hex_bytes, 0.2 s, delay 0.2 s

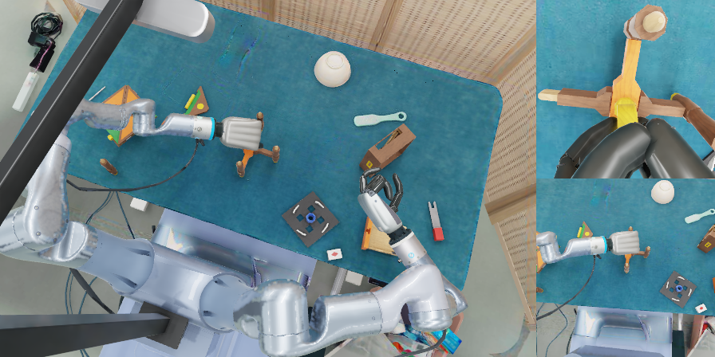R 275 934 306, 34 34 88, -92 -5 38, 29, tips -21 90 118, -41 113 145, -39 76 93, -50 75 74, -64 75 60. L -50 1128 461, 10 99 3, 97 -9 -21, 15, tips 9 97 115, 33 108 146, 30 72 85, 43 78 70, 57 75 56. Camera 1224, 0 95 30, 100 0 0

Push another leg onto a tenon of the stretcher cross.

800800800800800800AD5800800800800800800800800800800800800800800800804804800800800800FFF800800800800800800800800800800800800800800800
